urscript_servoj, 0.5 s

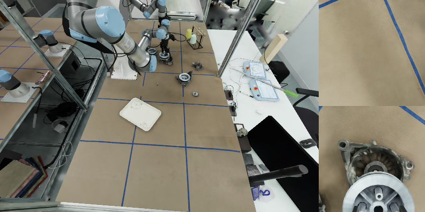R joints 22 -19 66 -96 104 39, 400 167 123, 0 0 -100, 56 -83 0, 63. L joints -51 -76 -125 -103 -123 -27, 354 518 170, 0 0 -100, -40 -91 0, 87. Camera 406 -1131 1004, -2 57 -82, 100 5 1
servoj([0.3884, -0.3267, 1.1539, -1.6815, 1.8176, 0.6829]) # right
rq_move(73) # right
servoj([-0.8935, -1.3309, -2.1745, -1.7956, -2.1459, -0.4674]) # left
rq_move(2) # left

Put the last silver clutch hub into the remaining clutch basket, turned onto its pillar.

servoj([0.4079, -0.2677, 1.0491, -1.6393, 1.8303, 0.6753]) # right
rq_move(190) # right
rq_move(0) # left
